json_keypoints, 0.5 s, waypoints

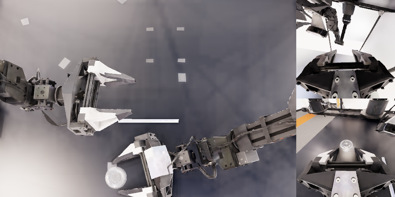R -127 64 12, -24 90 -37, 97 25 0, 60. L 15 39 183, -4 -97 23, 98 -8 -15, 60. Camera -161 -4 798, 27 1 -96, 0 -100 -1
{"right": {"points": [-99.2, -43.9, 56.5, -166.2, 53.6, 11.7, -88.6, 74.0, 11.8]}, "left": {"points": [20.1, 155.4, 155.9, 54.3, 35.5, 177.2, -24.7, 42.0, 189.5]}}

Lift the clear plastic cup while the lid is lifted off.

{"right": {"points": [-99.6, -40.4, 64.3, -166.0, 58.5, 21.7, -88.2, 78.0, 21.2]}, "left": {"points": [21.4, 155.2, 161.0, 56.7, 36.1, 184.9, -22.4, 42.0, 196.6]}}
